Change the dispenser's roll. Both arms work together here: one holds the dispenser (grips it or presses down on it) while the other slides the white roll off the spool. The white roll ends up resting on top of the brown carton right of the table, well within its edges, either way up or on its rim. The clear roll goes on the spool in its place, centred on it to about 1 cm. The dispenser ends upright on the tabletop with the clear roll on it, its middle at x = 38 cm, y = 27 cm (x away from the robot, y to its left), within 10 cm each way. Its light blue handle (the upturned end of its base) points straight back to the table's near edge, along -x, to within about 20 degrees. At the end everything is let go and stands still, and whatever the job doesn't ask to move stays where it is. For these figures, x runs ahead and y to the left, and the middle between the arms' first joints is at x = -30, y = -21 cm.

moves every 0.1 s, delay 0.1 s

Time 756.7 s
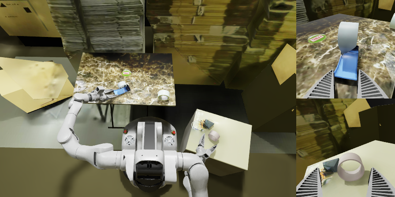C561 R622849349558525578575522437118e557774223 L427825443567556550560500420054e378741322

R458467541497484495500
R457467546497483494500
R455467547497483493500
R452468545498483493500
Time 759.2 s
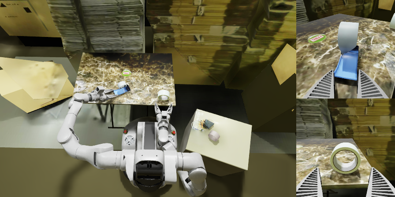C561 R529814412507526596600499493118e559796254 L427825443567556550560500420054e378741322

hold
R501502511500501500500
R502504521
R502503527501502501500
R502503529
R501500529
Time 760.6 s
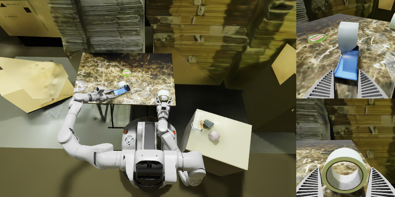C561 R530816430509525596600499491113e553801270 L427825443567556550560500420054e378741322

R500499500500500501484
R500499500500500501484
R500500500500500500492
R500500500500500500492
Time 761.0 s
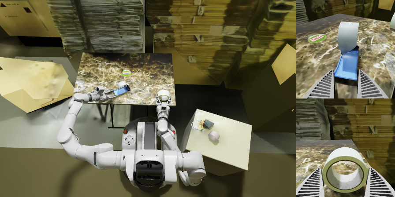C561 R530817430509525596600499491108e553801270 L427825443567556550560500420054e378741322

R500500500500500500492
hold
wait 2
R496491500500498500490
R491482500500496500490
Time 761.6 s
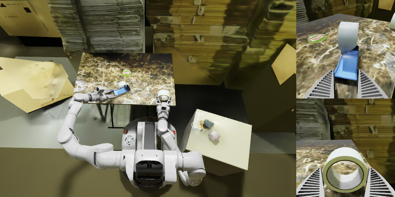C561 R530816430509526596600499491108e553801271 L427825443567556550560500420054e378741322

R479477500500493500490
R470477499500490500490
R454485498501486500490
R443493498501484500490
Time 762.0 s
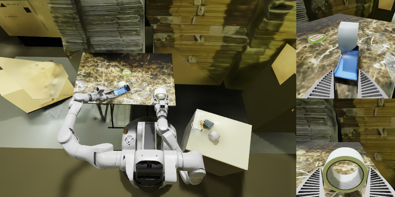C561 R520809430498526597600500503108e555801273 L427825443567556550560500420054e378741322

R436498498500483500490
R436499498500483499490
R435501498501485499490
R435502499501488499490
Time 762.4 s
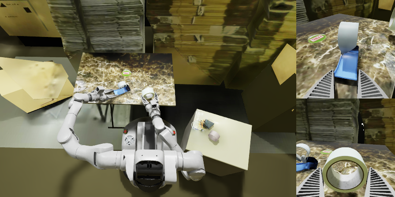C561 R495808429475526593597500526108e556802279 L427825443567556550560500420054e378741322

R435500500501491500490
R436498501501492501490
R440498502501492501490
R445498504501493500490
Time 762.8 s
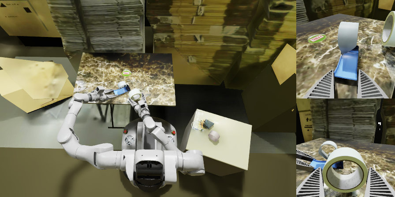C561 R468810428462526589592500540108e549802287 L427825443567556550560500420054e378741322

R457498514501496500490
R466498522
R478498522
R484497518
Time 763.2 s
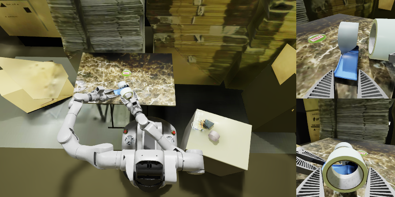C561 R453812434458526587590500544108e541800295 L427825443567556550560500420054e378741322

R492497510
R496496504
R499497501
R499498501
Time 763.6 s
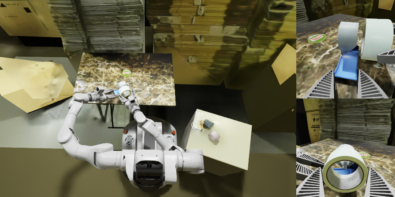C561 R450811437457526587590500544108e538799299 L427825443567556550560500420054e378741322

R499498501
R499498501
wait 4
R499499501
R498499503
R498499503
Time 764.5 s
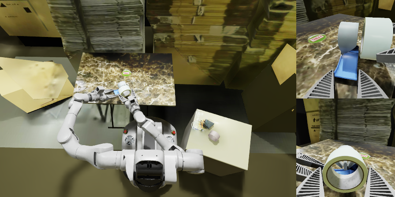C561 R450811437457525587590500544108e538798299 L427825443567556550560500420054e378741322

R499499504
R498499505
R498500505
R498500505
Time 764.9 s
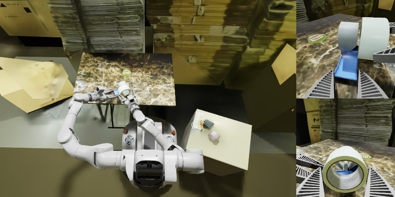C561 R448811439457525587590500544108e537798300 L427825443567556550560500420054e378741322

R498500506
R499499506
R499499506
R499500506
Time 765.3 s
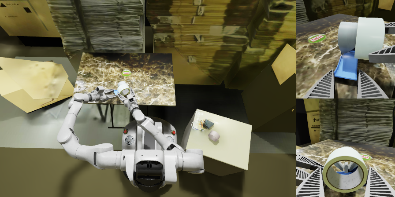C561 R447811440457525587590499544108e536797302 L427825443567556550560500420054e378741322

R499500506
R499500506
R499499506
R499499506
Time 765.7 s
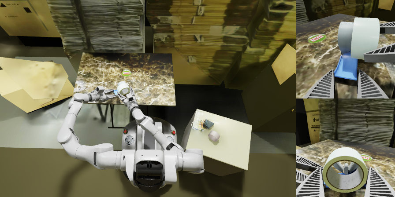C561 R446811442457525587590499544108e535797303 L427825443567556550560500420054e378741322

R499500506
R499500506
R499500506
R498500507
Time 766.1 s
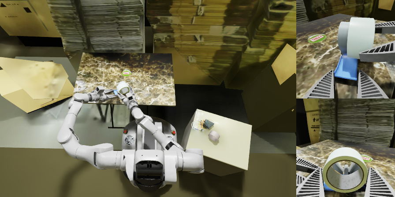C561 R446811444457525587590499544108e534796305 L427825443567556550560500420054e378741322

R498500506
R499499506
R499499506
R499500506
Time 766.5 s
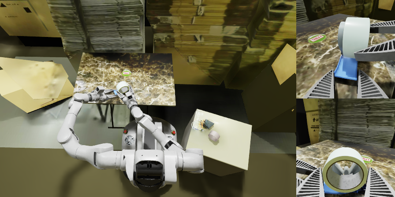C561 R445811446457525587590499544108e533795307 L427825443567556550560500420054e378741322

R498500506
R498500506
R499500505e503498508
R500500503e504500506
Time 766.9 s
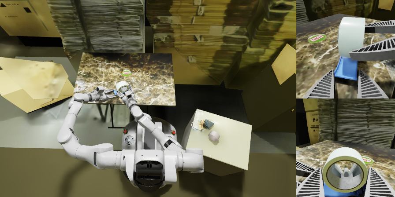C561 R444811448457525587590499544108e532794308 L427825443567556550560500420054e378741322

R502500502
R502501501
R501501501
hold
hold
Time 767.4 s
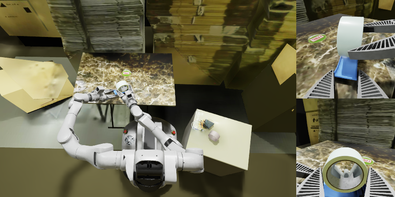C561 R443811449457525587590500544108e533794310 L427825443567556550560500420054e378741322

hold
R501501500500500500514
R501501500500500500513
R501500499500500500510
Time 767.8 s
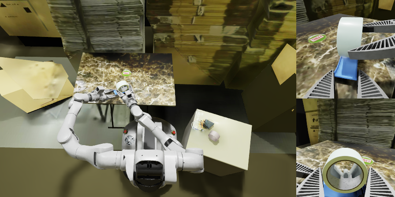C561 R444811449457525587590500544113e533794310 L427825443567556550560500420054e378741322

hold
R506501488
R511501478
R515503468
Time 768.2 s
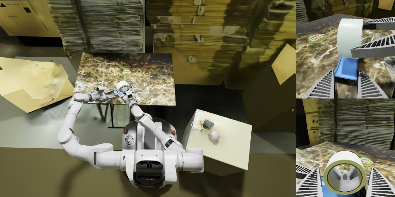C561 R445809447457524587590500544118e535795308 L427825443567556550560500420054e378741322

R518502463
R517500465
R516499469
R509501482
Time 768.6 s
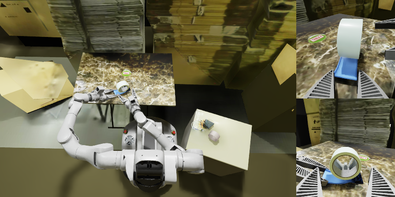C561 R451807434457524587590500544118e541799298 L427825443567556550560500420054e378741322

R504504493
R501503498
R501503498
R501503498
R501502498
R500502499
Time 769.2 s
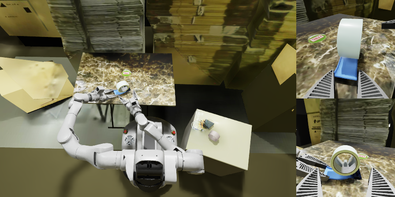C561 R453807431457525587590500544118e543800295 L427825443567556550560500420054e378741322

hold
hold
L494493500500497500490
L488485500500494500490
L484487499500491500490
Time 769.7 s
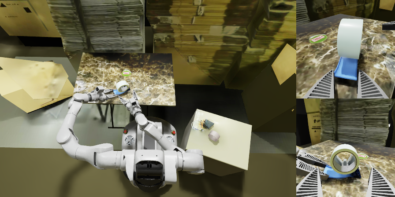C561 R453807431457525587590500544118e543800295 L426823443565556551562500421054e377740320

L483494497500489500490
L479500496499485500490
L475502495499483500490e494485475
L478505493498485501490e496489479
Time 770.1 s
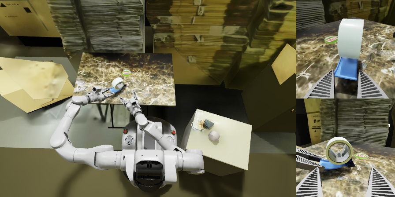C561 R453808431457525587590500544118e543800295 L419817445555554564575501434054e374734313

L484517488496488501490
L487515490497490500490
L487504496499491500490
L488500498500491500490
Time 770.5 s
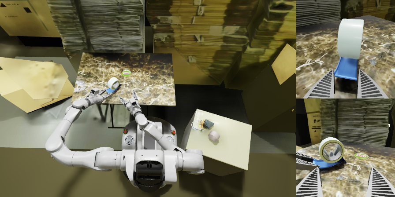C561 R453808431457525587590500544118e543800295 L412820443543556571586500448054e373729307

L488502497500491500490
L487513491498489500490
L485515490497488500490
L484516489497487499490
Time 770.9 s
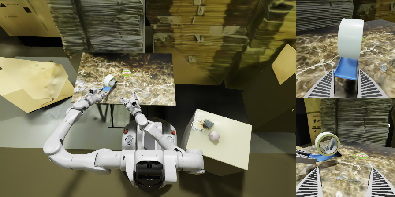C561 R453808431457525587590500544118e543800295 L406816445532553578592501462054e372728303

L482514490497486499490e497515483
L478513491497483500490e496527478
L474511492498479499490
L477505495500480499490
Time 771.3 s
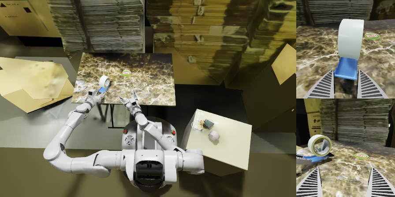C561 R453808431457525587590500544118e543800295 L396819443513555582599500484054e372733297

L481502496500483499490
L485501498500486499490e503532492
L489500501500488499490e504535494
L491502502501492499490
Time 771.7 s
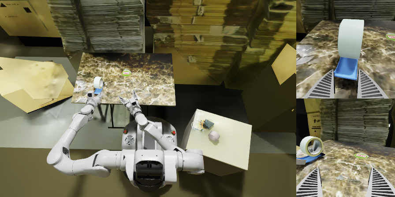C561 R453808431457525587590500544118e543800295 L388821441494556582600500508054e372741293

L490502503501495500490
L490507502501496500490
L491506503501496500490e503513500
L494503502
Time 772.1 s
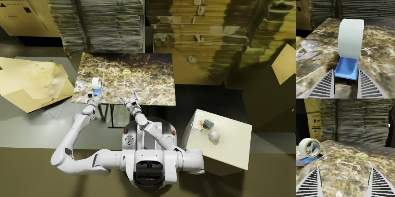C561 R453808431457525587590500544118e543800295 L385824441489556582599499515054e373748293

L497500501
L497500500
L497500500
L497500500
L498500500
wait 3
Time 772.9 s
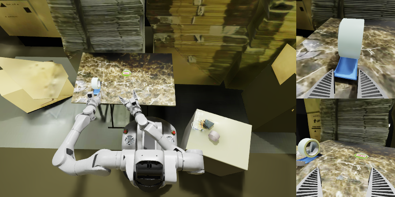C561 R453808431457525587590500544118e543800295 L384825442487556582599499516054e373750293

hold
L500499500500500500519
L500499500500500500519
L500499499500500500529
L500499499500500500516
